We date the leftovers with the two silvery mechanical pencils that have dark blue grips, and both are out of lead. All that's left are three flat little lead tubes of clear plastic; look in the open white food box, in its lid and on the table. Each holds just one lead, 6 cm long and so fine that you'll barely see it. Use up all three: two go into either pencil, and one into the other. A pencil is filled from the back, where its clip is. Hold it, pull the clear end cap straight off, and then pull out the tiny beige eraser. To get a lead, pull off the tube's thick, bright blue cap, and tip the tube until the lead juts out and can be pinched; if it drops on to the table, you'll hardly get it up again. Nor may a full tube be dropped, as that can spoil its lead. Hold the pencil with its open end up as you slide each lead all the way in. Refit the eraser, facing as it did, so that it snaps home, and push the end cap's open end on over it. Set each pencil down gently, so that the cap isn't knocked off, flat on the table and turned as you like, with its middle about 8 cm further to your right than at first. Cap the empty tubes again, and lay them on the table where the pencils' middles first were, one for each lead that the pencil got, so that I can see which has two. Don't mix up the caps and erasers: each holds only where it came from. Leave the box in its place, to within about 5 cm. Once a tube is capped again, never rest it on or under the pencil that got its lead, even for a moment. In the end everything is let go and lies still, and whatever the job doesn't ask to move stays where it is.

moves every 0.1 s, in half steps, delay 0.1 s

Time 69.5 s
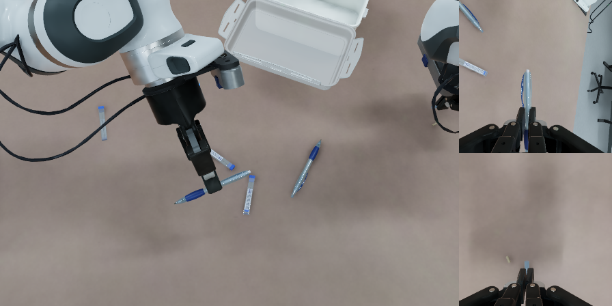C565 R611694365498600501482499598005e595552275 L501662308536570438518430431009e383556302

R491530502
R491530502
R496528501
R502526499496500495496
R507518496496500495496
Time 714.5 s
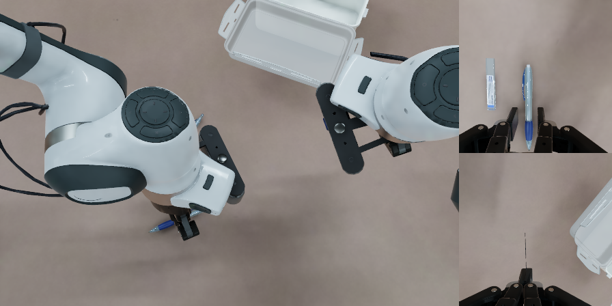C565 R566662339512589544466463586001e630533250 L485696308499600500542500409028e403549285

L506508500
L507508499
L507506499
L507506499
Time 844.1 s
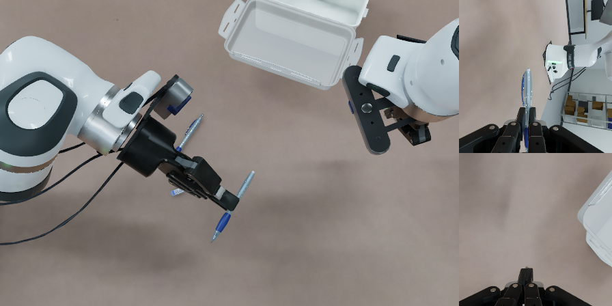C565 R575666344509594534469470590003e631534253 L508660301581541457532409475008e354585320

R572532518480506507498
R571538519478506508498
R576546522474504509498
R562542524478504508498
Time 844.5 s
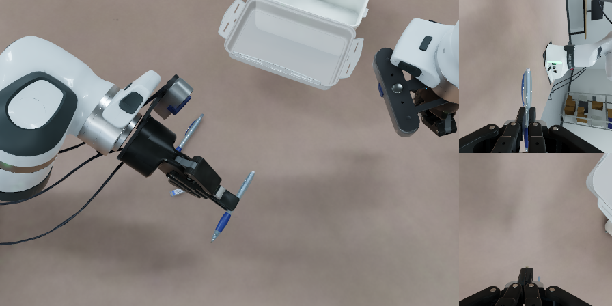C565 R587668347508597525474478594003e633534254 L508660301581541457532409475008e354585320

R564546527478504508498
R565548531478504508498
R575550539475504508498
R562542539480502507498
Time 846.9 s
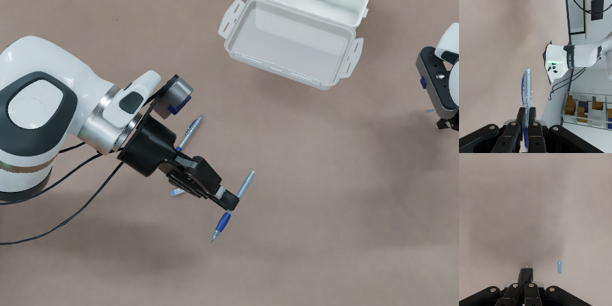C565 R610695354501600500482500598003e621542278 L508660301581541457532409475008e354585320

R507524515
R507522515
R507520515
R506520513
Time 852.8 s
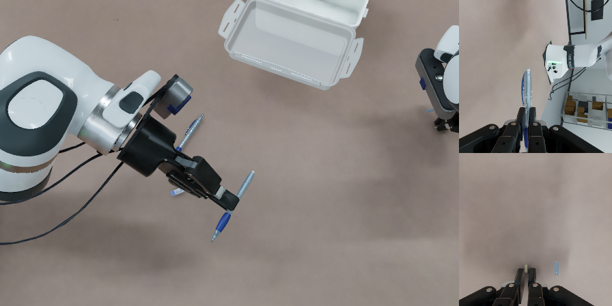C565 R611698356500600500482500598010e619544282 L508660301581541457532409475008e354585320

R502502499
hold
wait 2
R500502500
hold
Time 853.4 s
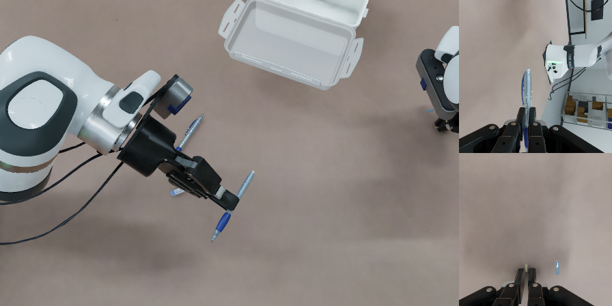C565 R611698356500600499482501598010e619544282 L508660301581541457532409475008e354585320

hold
hold
hold
hold
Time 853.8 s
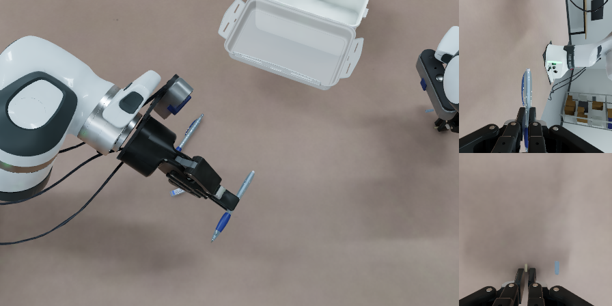C565 R611699356500600500482500598010e619544282 L508660301581541457532409475008e354585320

hold
R499502498
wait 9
R500500497500500500493
R500500497500500500493
R500500497500500500493
R502500499
hold
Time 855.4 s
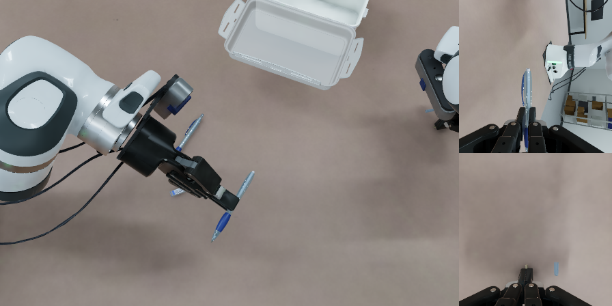C565 R611699356500600500482500598003e619544282 L508660301581541457532409475008e354585320

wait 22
R502500499499500498514
R502500499499500498506
R503498497499500498505
R504500499499500498494
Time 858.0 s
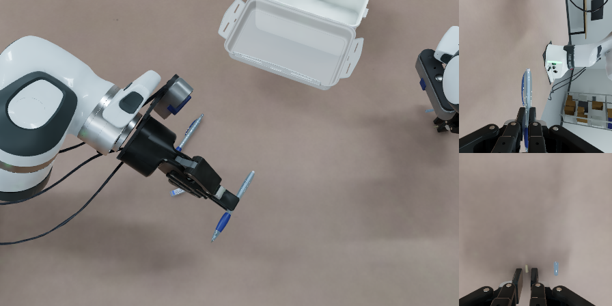C565 R611699356500600500482500598012e619544282 L508660301581541457532409475008e354585320

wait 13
R502500499
R502500499499500498493
R502500499499500498493
R502500499499500498494
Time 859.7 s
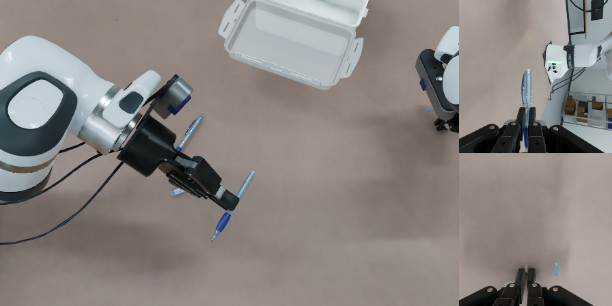C565 R611699356500600500482500598005e619544282 L508660301581541457532409475008e354585320

hold
hold
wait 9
R502500499499500498514
R502498499499500498506
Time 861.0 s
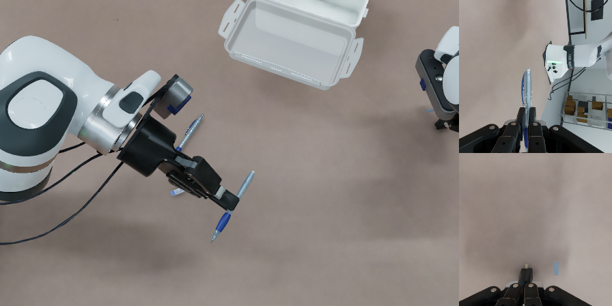C565 R611699356500600500482500598002e619544282 L508660301581541457532409475008e354585320

R503496500499500498506
R504496502499500498494
R504494502
R504494502
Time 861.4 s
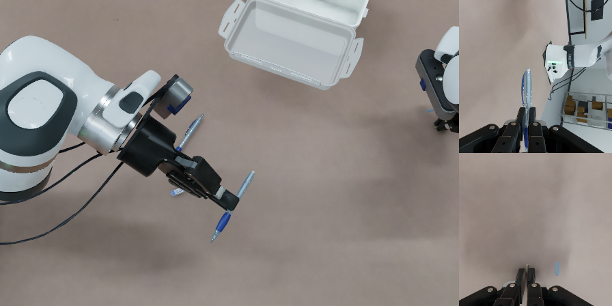C565 R611699356500600500482500598008e619544282 L508660301581541457532409475008e354585320

R504496502
R504496502
R504496502
R504498502
R504498502
R504498502
R504498502
R504500502
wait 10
R504498502
R504498502
R504498502
R504498502
R504498502
R504498502
R504498502
R504498502
R504498502
R504498502
R504498502
R504498502
R504496502
R504494502
R504492502
R504492502
R504492502
R504492502
R504492502
R504492502
R504492502
R504492502
R504492502
R504492502
R504492502
R504492502
R501494502
R501498502
R501498502500500500494
R501498502500500500494
R501498502500500500494
hold
hold
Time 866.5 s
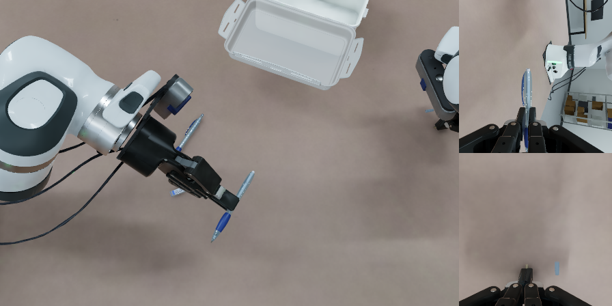C565 R611699356500600500482500598002e620544282 L508660301581541457532409475008e354585320

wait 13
R501488502
R501478502
R494446500502498499499
R487416497
R449392486515496496499
R410380471526494494499
R390390456530494496499
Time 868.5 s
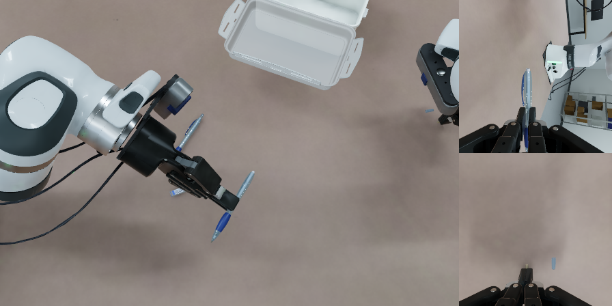C565 R610692357504600502479499598002e622541278 L508660301581541457532409475008e354585320

R389408442530494498499
R401422445528492500499
R432440460523494502499
R435444466521494500499
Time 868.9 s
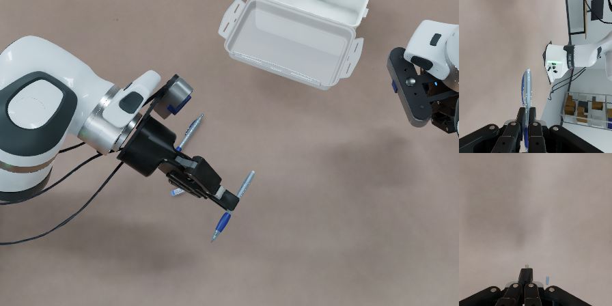C565 R594681351508599515475488596002e625536266 L508660301581541457532409475008e354585320

R430442470523494502499
R419438466526494499499
R429444468520494502499
R429442465520492502499
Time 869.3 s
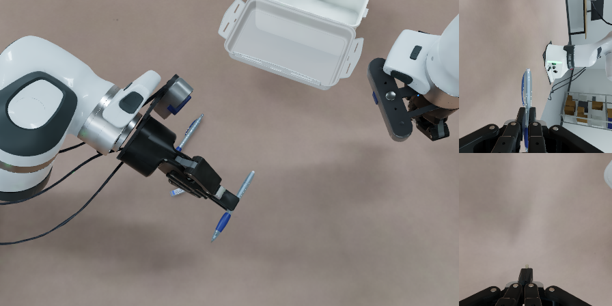C565 R586676348510597523472480594002e627535261 L508660301581541457532409475008e354585320

R429440468518488500499
R422436466520486499499
R436444470518490500499
R428444474517486501499
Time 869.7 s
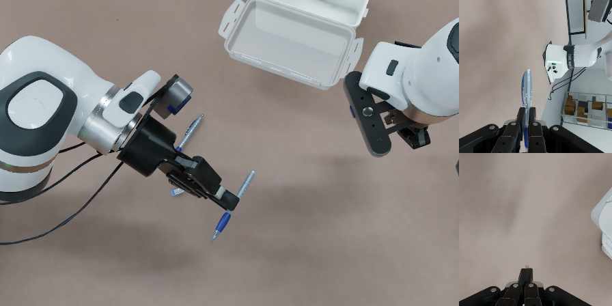C565 R574671343508594532466472590002e628534256 L508660301581541457532409475008e354585320

R424444478515480503499
R412442480515474503499
R429448487514480504499
R422450488511472507499
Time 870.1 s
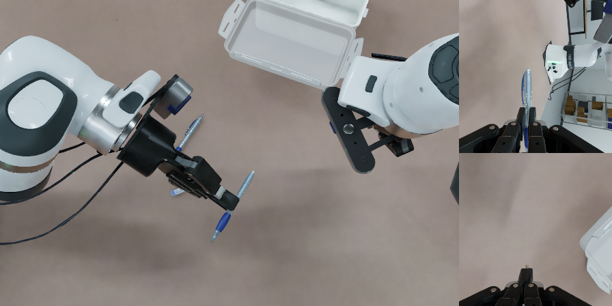C565 R564667340505592538457468584002e628534254 L508660301581541457532409475008e354585320

R416454490508466509499
R424458493505468509499
R418462493502460512499
R411466491497456513499
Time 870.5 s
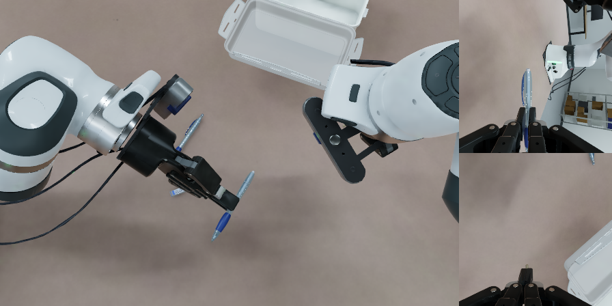C565 R555663338497591540446465576002e628534253 L508660301581541457532409475008e354585320

R400468490494450515499
R396472491494448515499
R390476493494446515499
R388482495494446515499
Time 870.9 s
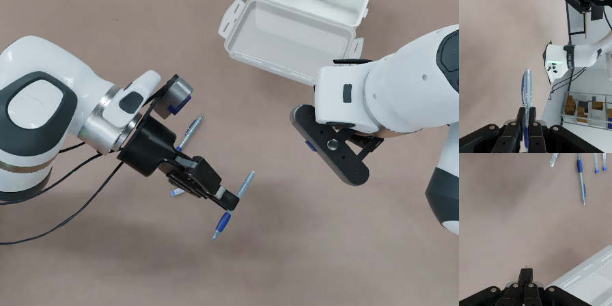C565 R543660336483592535431464562002e627534253 L508660301581541457532409475008e354585320

R393488478496456511499
R399492464498466510499
R409492454499476508499
R432492466501484507499
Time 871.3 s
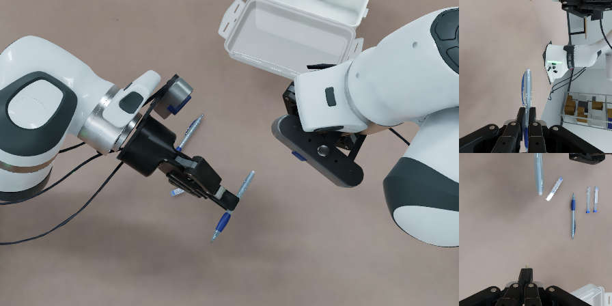C565 R531659331472592527420462547002e624535255 L508660301581541457532409475008e354585320

R443490467501492507499
R453490469502496506499
R455490468
R456490466
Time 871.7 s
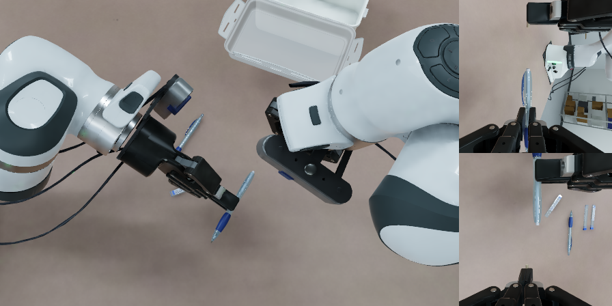C565 R526660326470592525418462543002e622535254 L508660301581541457532409475008e354585320

R460492471
R465492477
R470492486
R471492488
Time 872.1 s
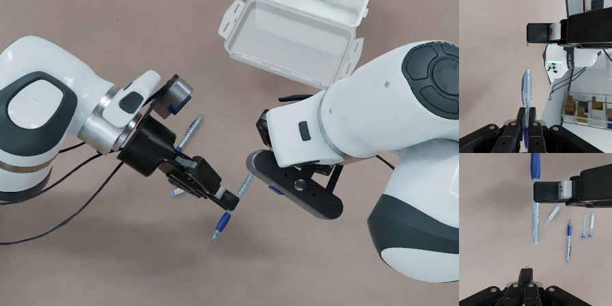C565 R523660321470592525418462543002e621535254 L508660301581541457532409475008e354585320

R471490488
R470490483
R469490482
R471490488
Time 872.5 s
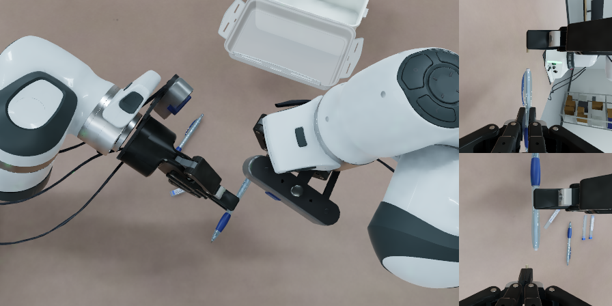C565 R522660320470592525418462543002e621535254 L508660301581541457532409475008e354585320

R474490491
R476490497
R477490498
R477490498
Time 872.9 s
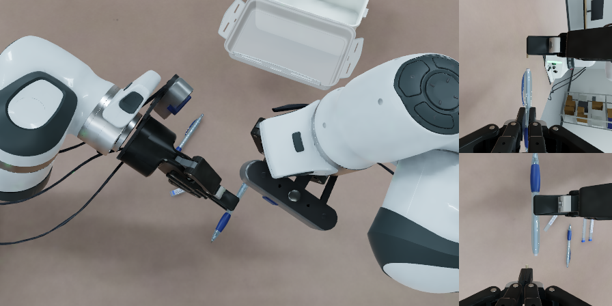C565 R521660319470592525418462543002e621535253 L508660301581541457532409475008e354585320

R477490498
R480492498
R484494500
R491498502
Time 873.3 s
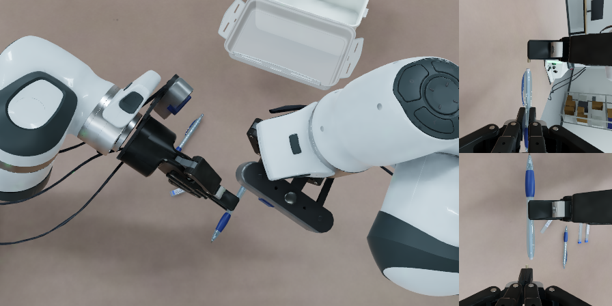C565 R519659318468591526419460543002e621535253 L508660301581541457532409475008e354585320

R498500504
R501500504
R503500503
R503500503
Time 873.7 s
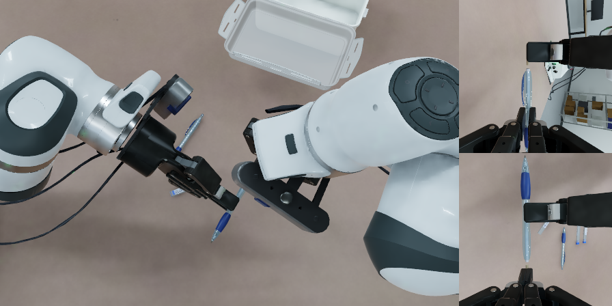C565 R518659318468591526419460543002e620535254 L508660301581541457532409475008e354585320

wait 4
R500498497
R500498497
R499498496
R499498496
R499498496
hold
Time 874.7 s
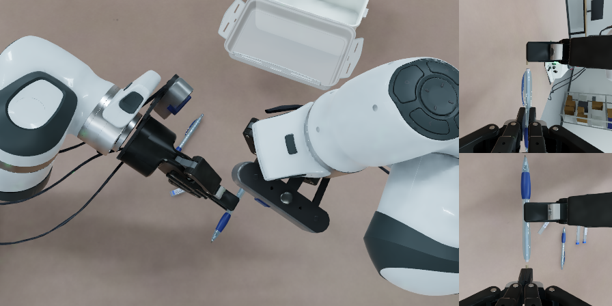C565 R518659318468591526419460542002e620535254 L508660301581541457532409475008e354585320

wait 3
R500498497498500501499
R499498496
R498498494
R496498493499498498499
R498498491
R498500491
